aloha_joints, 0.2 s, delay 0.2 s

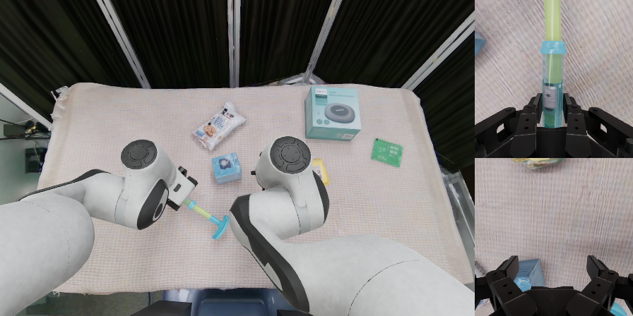R joints 49 4 -27 -143 2 154 57, 470 -62 138, 14 4 -99, -98 -15 -14, 85. L joints 11 7 -16 -150 7 157 65, 436 210 69, 1 1 -100, -86 51 -1, 25. Camera 254 2 867, 36 3 -93, 7 -100 0
[0.200, 0.126, -0.281, -2.613, 0.121, 2.745, 1.130, 0.30, 0.854, 0.070, -0.468, -2.492, 0.029, 2.694, 1.003, 1.00]

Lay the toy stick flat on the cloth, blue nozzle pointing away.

[0.311, 0.083, -0.265, -2.638, 0.053, 2.723, 1.603, 0.00, 0.853, 0.228, -0.403, -2.241, 0.126, 2.503, 0.898, 1.00]
